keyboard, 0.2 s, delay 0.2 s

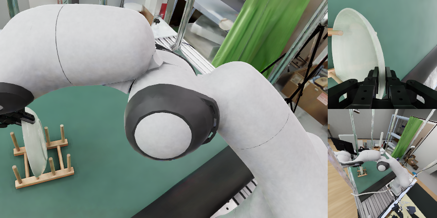R -234 505 391, 64 71 29, 65 -70 28, 9. Camera 718, 17 69 70, 97 -23 0

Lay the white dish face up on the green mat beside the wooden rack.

> d6 r25 w3 k1 j2 x9
